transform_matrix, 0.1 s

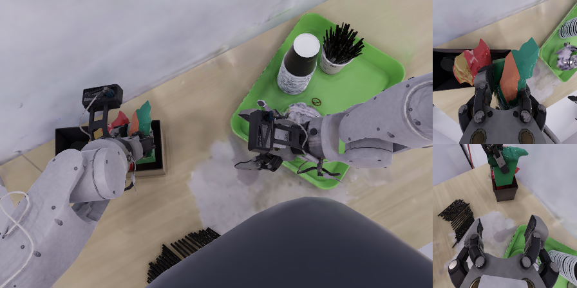R 366 -160 180, 51 72 -47, 82 -58 1, 94. L 475 2 159, 33 -39 -86, -41 -88 24, 36. Camera 183 -3 1096, 21 -12 -97, -50 -86 0
right matrix: 0.269 0.817 0.510 0.366 0.389 -0.576 0.719 -0.160 0.881 0.005 -0.473 0.180; gripper: 0.094
left matrix: 0.853 -0.408 0.326 0.475 -0.272 -0.880 -0.389 0.002 0.446 0.243 -0.862 0.159; gripper: 0.036

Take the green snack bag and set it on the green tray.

right matrix: 0.269 0.817 0.510 0.366 0.388 -0.576 0.719 -0.160 0.882 0.005 -0.472 0.180
left matrix: 0.850 -0.413 0.327 0.475 -0.275 -0.877 -0.394 0.000 0.450 0.245 -0.859 0.162; gripper: 0.030
